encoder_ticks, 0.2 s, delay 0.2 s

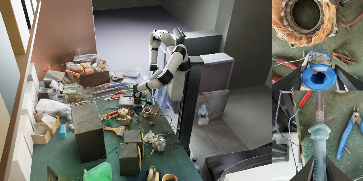R joints -49 71 -111 -120 9 -4 -3, 153 -76 45, 9 70 -71, 100 -5 7, 16. L joints -70 50 -96 -104 -51 -32 -45, 303 145 57, -2 0 -100, 9 100 0, 48. Camera 461 1584 1244, -8 -82 -56, -99 10 0
1486,2860,787,682,2147,2003,2014,16,1255,2614,955,866,1469,1684,1539,48

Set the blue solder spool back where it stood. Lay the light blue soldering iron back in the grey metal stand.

1481,2864,787,680,2148,2004,2010,0,1252,2619,956,859,1465,1688,1540,5
